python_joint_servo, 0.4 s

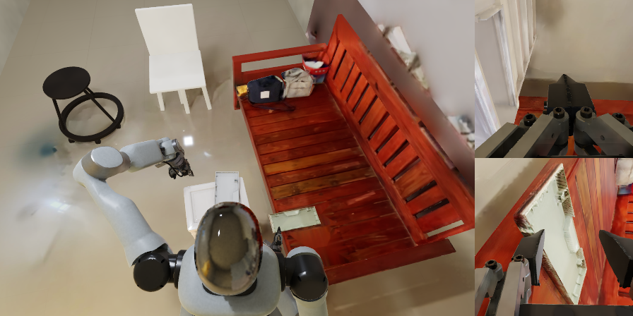R joints -95 75 9 79 -57 -20 30, 286 -244 66, 89 -17 -42, 39 -19 90, 53. L joints 129 54 -58 -86 109 -19 -36, 505 226 306, 5 -25 -97, 95 30 -2, 0. Camera -92 -18 1522, 50 1 -86, 3 -100 1
right.servo_j([-1.653, 1.307, 0.156, 1.376, -0.988, -0.354, 0.530])
right.gripper.move(0.053)
left.servo_j([2.251, 0.948, -1.014, -1.500, 1.908, -0.340, -0.625])
left.gripper.move(0.000)

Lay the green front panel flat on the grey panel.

right.servo_j([-1.382, 1.501, 0.154, 0.615, -1.069, -0.206, 1.196])
right.gripper.move(0.052)
